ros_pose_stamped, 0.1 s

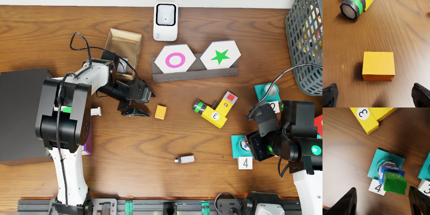R 192 -238 175, 34 11 -93, 37 -93 2, 49. L 330 63 47, -21 -80 -56, -97 25 1, 71. Camera 26 34 900, 33 -2 -94, 0 -100 2
right_pose: {position: {x: 0.1918, y: -0.2377, z: 0.1752}, orientation: {x: -0.966, y: -0.186, z: -0.180, w: 0.025}}
right_gripper: {position: 0.0491}
left_pose: {position: {x: 0.3302, y: 0.0626, z: 0.0469}, orientation: {x: 0.543, y: -0.697, z: 0.283, w: 0.373}}
left_gripper: {position: 0.0711}

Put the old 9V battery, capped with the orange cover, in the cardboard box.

right_pose: {position: {x: 0.1901, y: -0.2180, z: 0.1769}, orientation: {x: -0.933, y: -0.294, z: -0.198, w: 0.068}}
right_gripper: {position: 0.0500}
left_pose: {position: {x: 0.3302, y: 0.0626, z: 0.0469}, orientation: {x: 0.543, y: -0.698, z: 0.284, w: 0.372}}
left_gripper: {position: 0.0721}
